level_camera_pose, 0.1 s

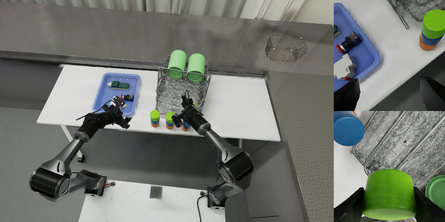R 141 801 505, 16 77 62, -48 -49 73, 51. L -198 808 469, 30 77 57, 76 17 -62, 74. Camera 1011, 2 85 52, 100 -2 0
R535700376516577562452451573051 L451702367530577557576517438074

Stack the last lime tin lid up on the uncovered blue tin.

R534713373517583553416484552040
